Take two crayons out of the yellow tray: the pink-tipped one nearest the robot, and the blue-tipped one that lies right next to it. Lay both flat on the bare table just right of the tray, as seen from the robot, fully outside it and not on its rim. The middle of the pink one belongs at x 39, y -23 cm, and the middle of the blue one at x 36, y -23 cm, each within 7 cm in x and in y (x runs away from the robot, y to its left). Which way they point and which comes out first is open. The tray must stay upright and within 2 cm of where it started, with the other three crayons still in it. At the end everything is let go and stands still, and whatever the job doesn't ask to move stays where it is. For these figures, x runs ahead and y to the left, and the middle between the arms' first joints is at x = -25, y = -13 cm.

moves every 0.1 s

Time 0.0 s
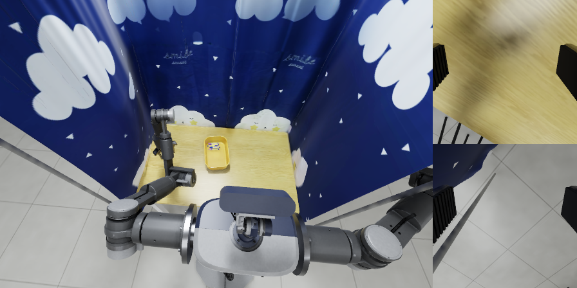C558 R645692342497600498581504559074e689668314 L422755386498600493581506558074e440730342

L500500501e500500500
L502501501500499500500e500501500
L504500504501498501500e500500500
L506500507501497501500e499500501
L508500510502495501500e499499501
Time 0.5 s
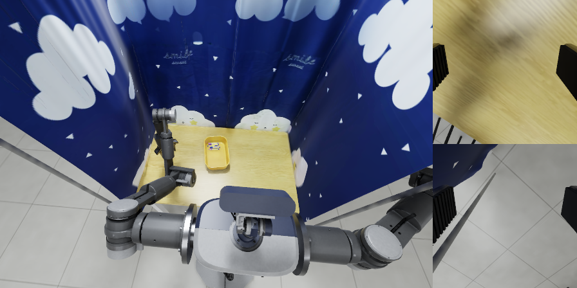C558 R645692342497600498581504559074e689668314 L424754389497600495578506563074e440729342

L509499512503494501500e498499501
L512498513503494501500e498499502
L513498514503493501500e498498503
L516498516503492501500e498498503
L518498516503491501500e497497503
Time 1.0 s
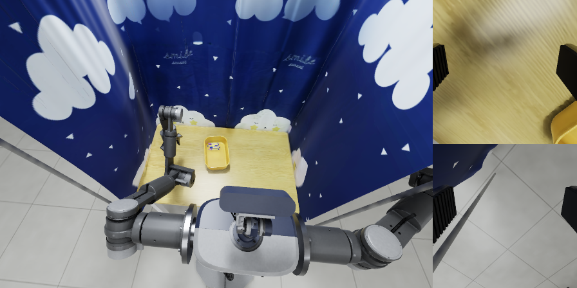C558 R645692342497600498581504559074e689668314 L431752397496600501566502575074e439728344

L519499515503491500500e497498503
L521499514503491500500e498498503
L523499514503490500500e498497503
L524500513503489499500e497497503
L525500511503489499500e497497504
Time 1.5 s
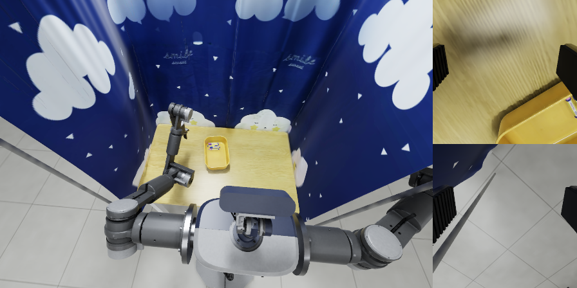C558 R645692342497600498581504559074e689668314 L444751406496600507549495587074e438726347

L526501509503489499500e497497504
L527502508502488499500e498497504
L526504506501488499500e498496504
L525504503501489498500e498497504
L525505501500489498500e498497503
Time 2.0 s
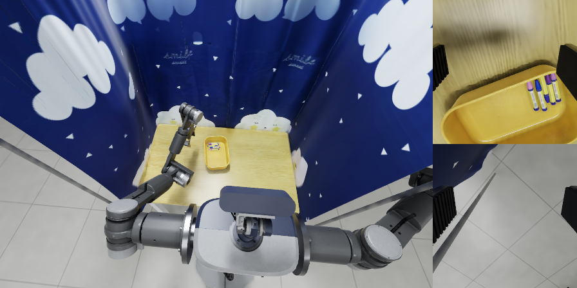C558 R645692342497600498581504559074e689668314 L458752410498599510525490596074e436723349

L525506500500489498500e498496504
L523506499499489499500e498497503
L521507497499490499500e499497503
L519507496499490499500e498498502
L518508495499491499500e498498502
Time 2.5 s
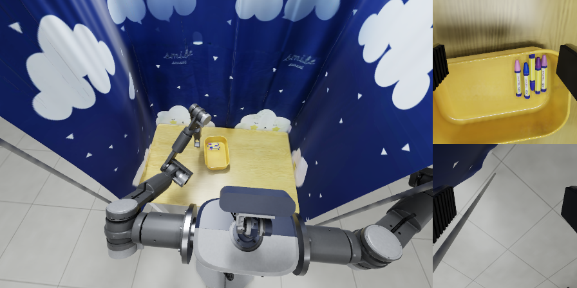C558 R645692342497600498581504559074e689668314 L470754409499600510504491599074e435721351

L515507495499492499500e499498502
L513507494498493499500e499499501
L511506495498494499500e499499501
L509505495499495500500e500499501
L506505496499497500500e500500500
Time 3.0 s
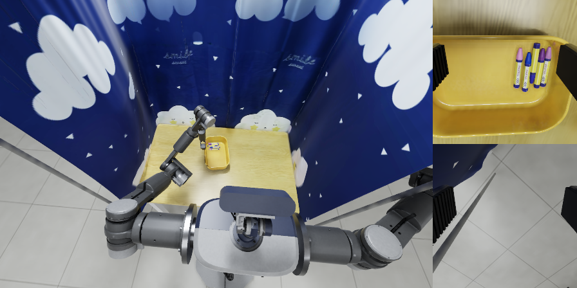C558 R645692342497600498581504559074e689668314 L476756408500600508491492599074e435720352

L503504497e500501500
L501502497e500501499
L501502497
L501502498
L500502498
L500502498
L501502498
L500501499
hold
L503505502500500499474
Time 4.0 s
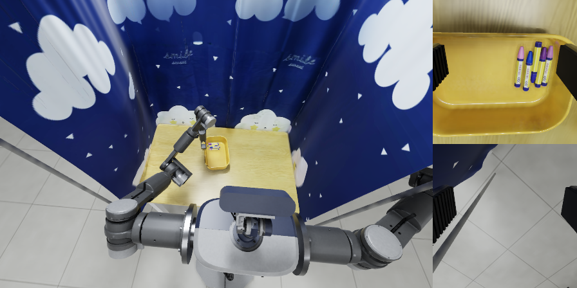C558 R645692342497600498581504559074e689668314 L476757408500600508490492599074e435720352

L507510503499500497474
L507512503499501496481
L507511504499501497500
L507512504499501497500e490499502
L507512503499502496500e488499503
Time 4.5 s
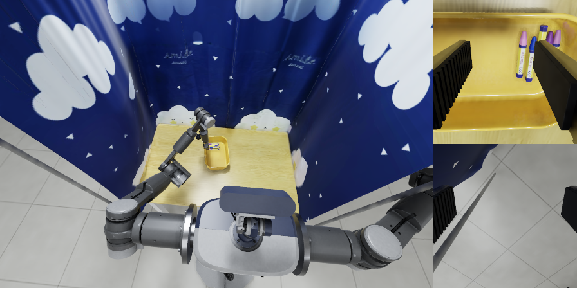C558 R645692342497600498581504559074e689668314 L481763409507600506492495600046e433721352

L504511504499502497500
L504510504
L505510503499501497500
L507511503498501496500
L506512503498501496500e489499502
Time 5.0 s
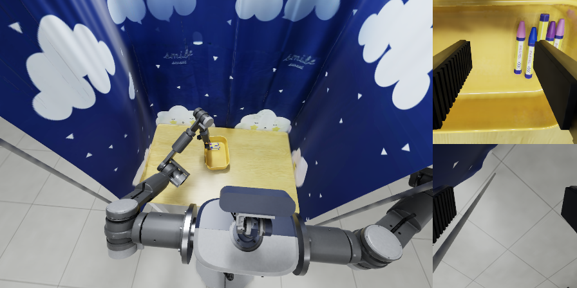C558 R645692342497600498581504559074e689668314 L485768411514599504494497600046e431722351

L506512503499502496500e487499503
L502512504499501497500
L505512504499501497500
L506511503499501497500
L504508502499501497500
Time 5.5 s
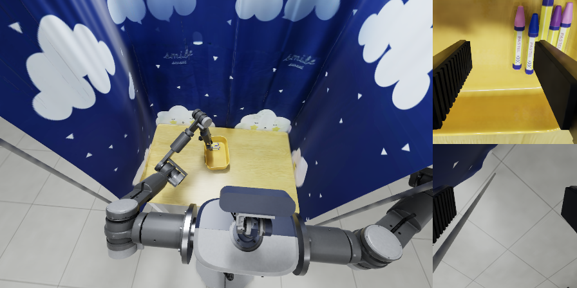C558 R645692342497600498581504559074e689668314 L488774414520598502497499600046e428722352

L501509501e491499502
L501510501e490498502
L498509501
L499508500
L500508500
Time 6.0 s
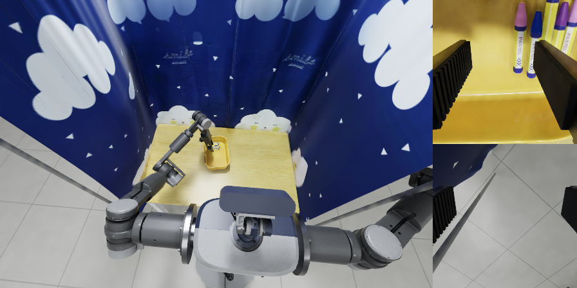C558 R645692342497600498581504559074e689668314 L489778414521598501497499600046e425722352

L500508500
L500507500
L500506500
L501505500e494498502
L501505500e493497502
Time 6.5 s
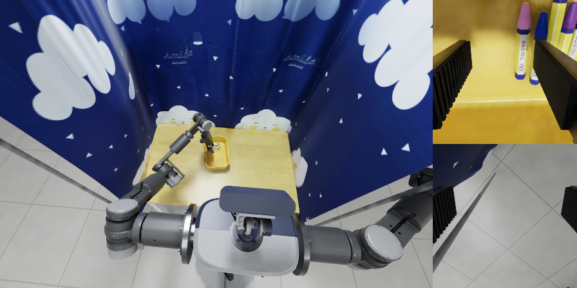C558 R645692342497600498581504559074e689668314 L490782414521598501497500600046e425722352

L498505501
L499503500
L500503500
L500503500
L500503500
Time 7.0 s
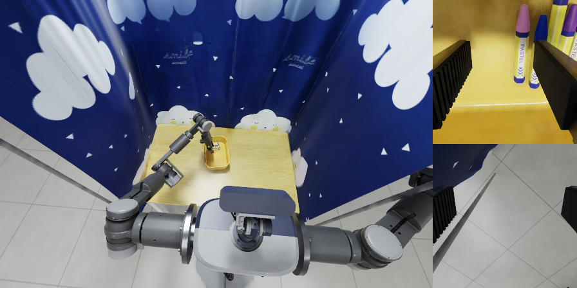C558 R645692342497600498581504559074e689668314 L490783414521598501497500600046e424722352

L500503500
L500503500
L500503500e495498502
L500503500e494497502
L498502501
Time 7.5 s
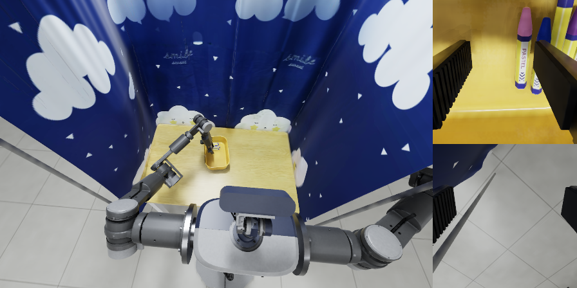C558 R645692342497600498581504559074e689668314 L490785414521598501497500600046e423722352

L499502500
L500502500
L500503500
L500503500
hold
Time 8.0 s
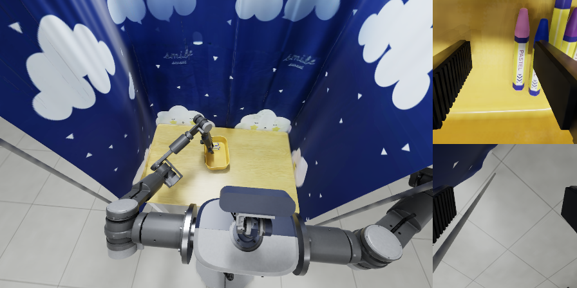C558 R645692342497600498581504559074e689668314 L490785414521598501497500600046e423722352

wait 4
L500501500500500500496
L500502500
L500503500
L500503500
L500503500
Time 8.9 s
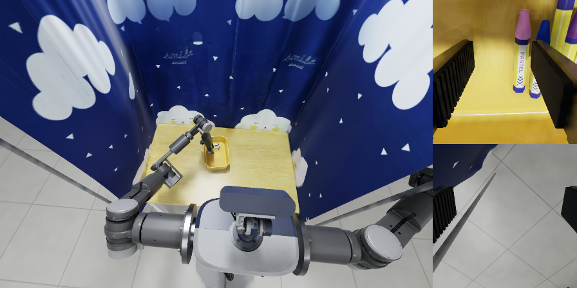C558 R645692342497600498581504559074e689668314 L490786414521598501497500600042e423722352

hold
L500501500
L500502500
L500503500
L500503500
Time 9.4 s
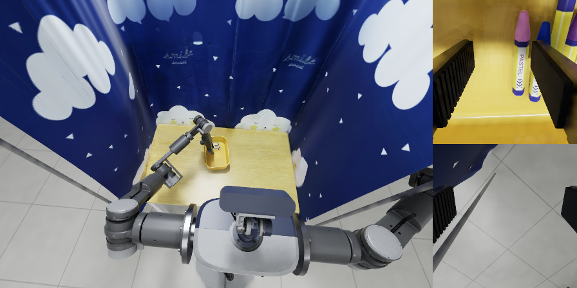C558 R645692342497600498581504559074e689668314 L490787415521598501497500600042e423722352

L500500500
L500500500
L500500500
L499499500
L499498500
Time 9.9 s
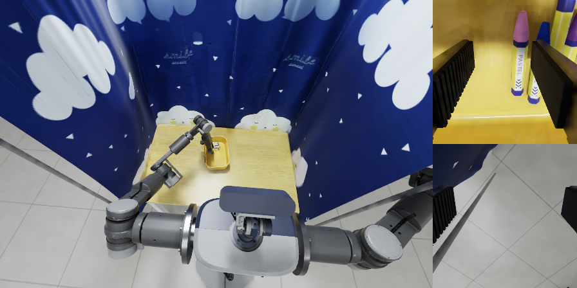C558 R645692342497600498581504559074e689668314 L489787415521598501497500600042e423722352

hold
hold
hold
hold
L500500500500500500473
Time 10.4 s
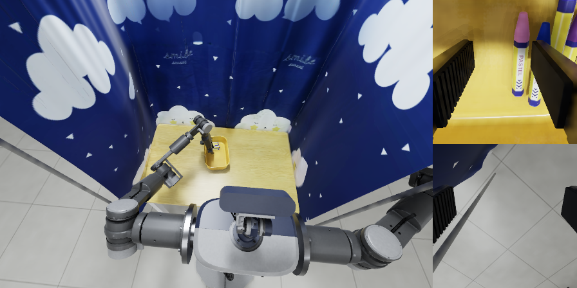C558 R645692342497600498581504559074e689668314 L489787415521598501497499600038e423722352

L500500500500500500473
L500500500500500500483
hold
hold
hold
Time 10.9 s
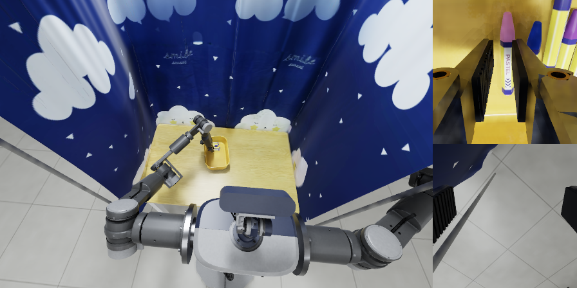C558 R645692342497600498581504559074e689668314 L490786415521598502497499600014e423722352

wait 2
L502501500500500500508
L503502500500500500508
L503504500500500500505
L503504500
L502503499
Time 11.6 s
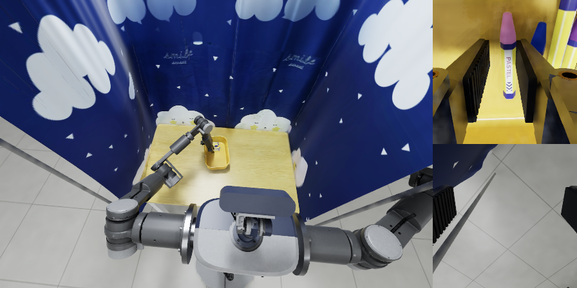C558 R645692342497600498581504559074e689668314 L490788415521598501497500600020e423722352

hold
L500501500500500500481
L500500500500500500481
L500500500500500500490
L500500500500500500494
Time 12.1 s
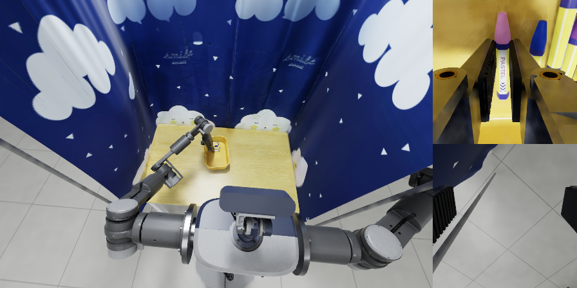C558 R645692342497600498581504559074e689668314 L490788415521598501497499600010e423722352

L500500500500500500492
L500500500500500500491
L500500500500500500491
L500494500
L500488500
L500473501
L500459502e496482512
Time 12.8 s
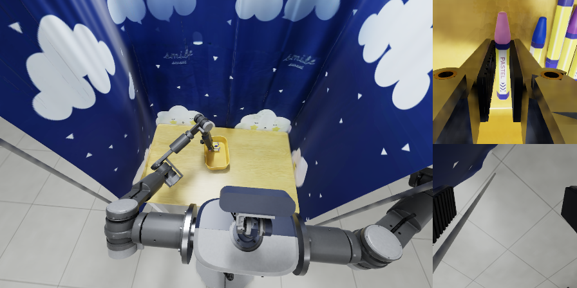C558 R645692342497600498581504559074e689668314 L490781414521598500497500600010e423720353

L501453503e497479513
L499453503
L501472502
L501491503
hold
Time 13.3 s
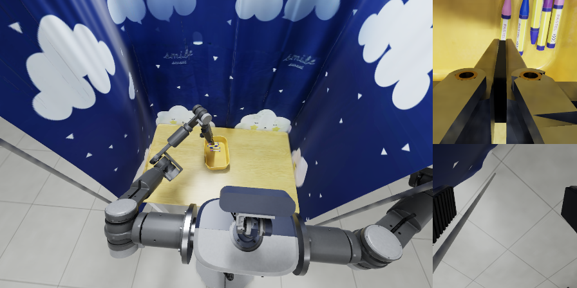C558 R645692342497600498581504559074e689668314 L490767415521598502497499600000e423714357

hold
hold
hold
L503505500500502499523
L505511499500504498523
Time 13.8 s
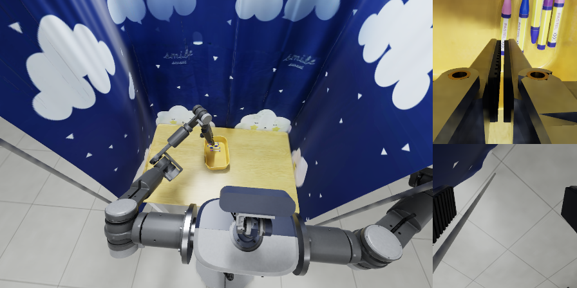C558 R645692342497600498581504559074e689668314 L491768415522598501499499600010e423714357

L505513498500504498520
L505513498500504498506
L505512498500504498500
L505511498499504498500
L504508499499503499500
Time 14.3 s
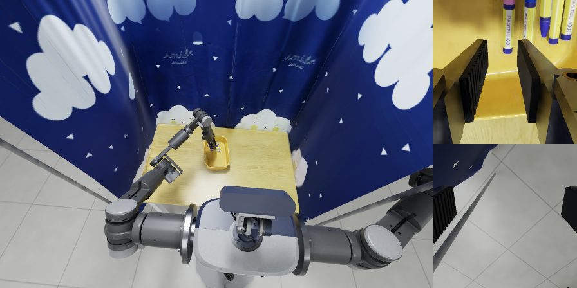C558 R645692342497600498581504559074e689668314 L494774414525597499507499600022e423716356

L501507500
L501508500
L501508499
L501508499
L501507500e495500500
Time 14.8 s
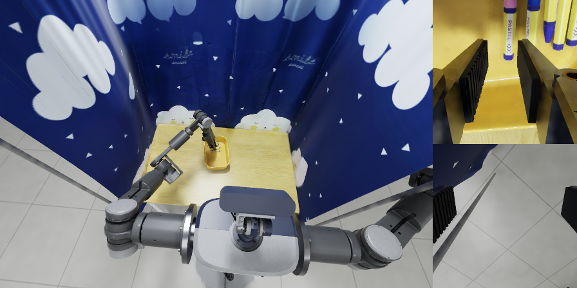C558 R645692342497600498581504559074e689668314 L494777414526597498507500600022e423717355

L501506500e495499501
L500505500
L500504500
L500504500
L500504500
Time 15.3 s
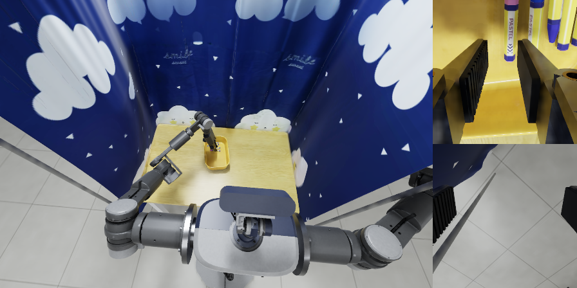C558 R645692342497600498581504559074e689668314 L495780414526597498507500600022e423717355

L500504499
L500503499
L500503500
L500503500
L500503500500501500500
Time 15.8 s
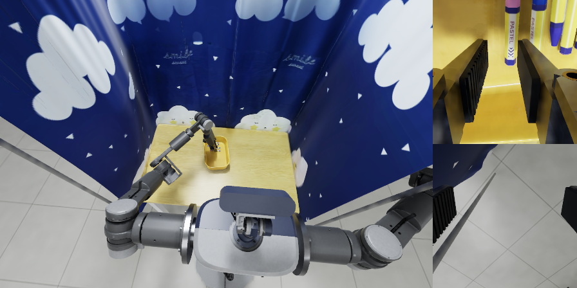C558 R645692342497600498581504559074e689668314 L495782414526597498508500600022e423718355

L500502500
L500502500
L501502500
L500503500
L500503500
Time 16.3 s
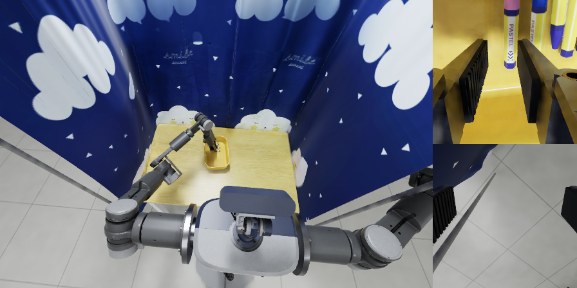C558 R645692342497600498581504559074e689668314 L495783414526597498508500600022e423718355

L500503500
L501502499e495499501
L501502499e495499501
hold
hold
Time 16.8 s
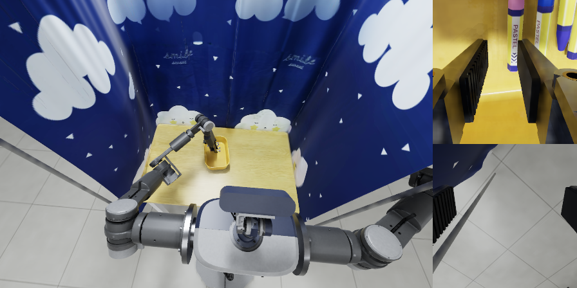C558 R645692342497600498581504559074e689668314 L496784413526597498509500600022e422718355

hold
hold
L499501501500500499513
L499502501500500499513
L499502500500500500510
L501502499
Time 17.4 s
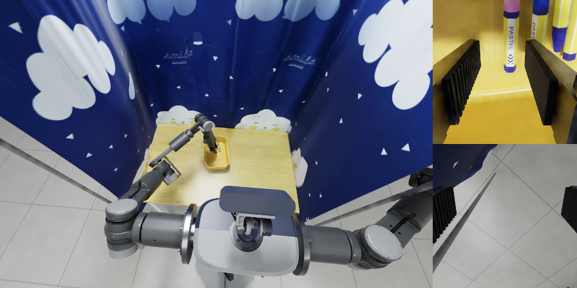C558 R645692342497600498581504559074e689668314 L496784414526596498508499600033e422718355

L501503500
L500503500
L500503499
L500503499
L500502500
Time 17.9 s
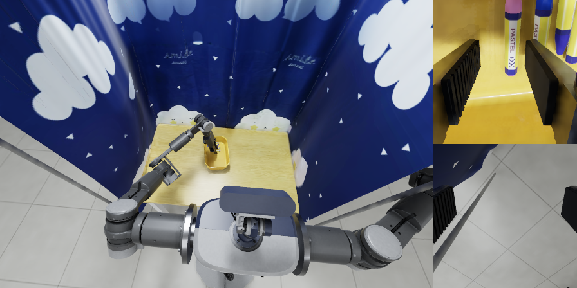C558 R645692342497600498581504559074e689668314 L496786414527596498508500600034e422719354

L500502500
L500503500
L500503500
L500503500
L500503500
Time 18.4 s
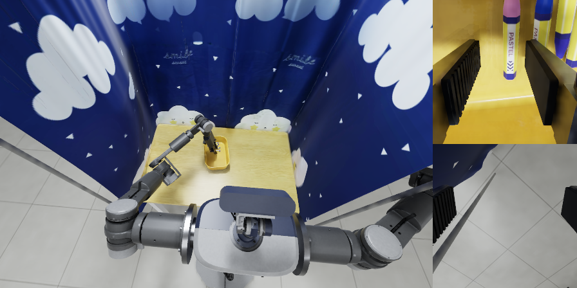C558 R645692342497600498581504559074e689668314 L496787414527596498508500600034e422719354

L500500500
L500500500
L500500500
L500499499
L500498499
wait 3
L500500500500500500491
L500500500500500500491
L500500500500500500493
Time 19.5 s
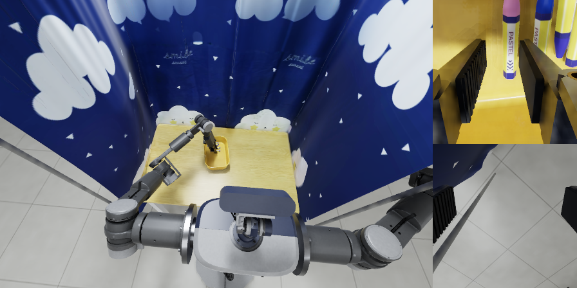C558 R645692342497600498581504559074e689668314 L496787414527596498508500600024e422719354

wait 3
L500501500
L500502500
L500502500
L500502500
L500503500
L500503500
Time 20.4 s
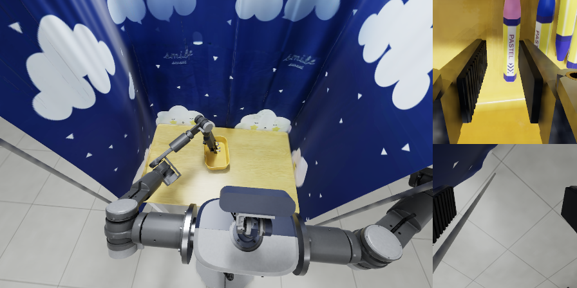C558 R645692342497600498581504559074e689668314 L495787414526596498508500600024e422719354

L500503500
L500503500
L500503500
L499503500
L500503499
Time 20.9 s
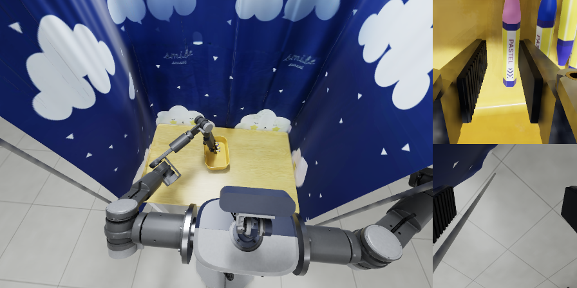C558 R645692342497600498581504559074e689668314 L495789414526596498508500600024e422719354

L500500500
L500500500
L500500500
L500499500
L499498499
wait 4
L500500501500500500495
L500499500500500500495
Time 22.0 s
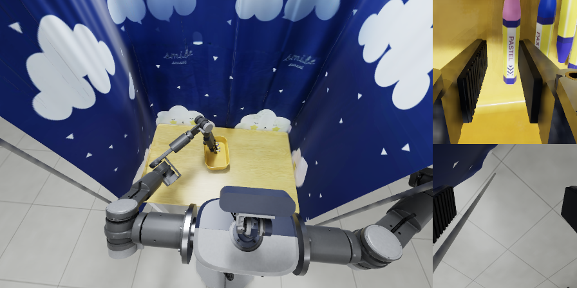C558 R645692342497600498581504559074e689668314 L495788414527596498508499600021e422719354

L500499500500500500477
L500500500500500500481
L500500500500500500491
L500500500500500500491
L500500500500500500491
L500494500
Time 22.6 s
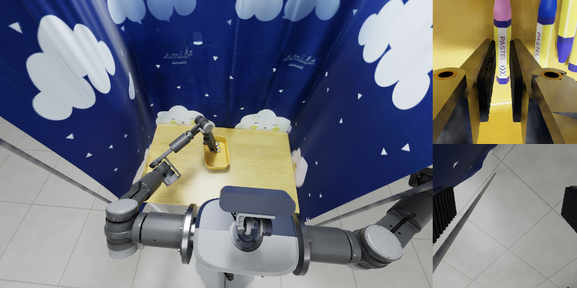C558 R645692342497600498581504559074e689668314 L495788414526596498508500600010e422719354

L500488500
L501472501
L500459501
L501453503
L501455503
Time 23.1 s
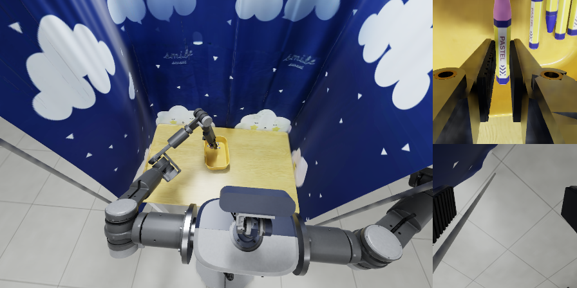C558 R645692342497600498581504559074e689668314 L495772413526597497508500600010e422714357

L501473502
L501491502
hold
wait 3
L506500500
L512500501501500500491
